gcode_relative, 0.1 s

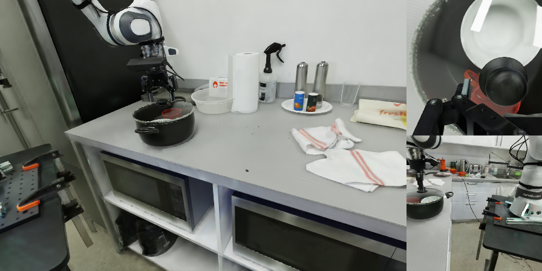R 595 80 151, 0 0 -100, -63 78 0, 81. Camera 265 -669 390, 50 74 -45, 80 -60 -8

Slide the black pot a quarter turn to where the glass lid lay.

G91 G1 X7.1 Y6.0 Z4.8 A0.0 B0.0 C0.0 S80.6
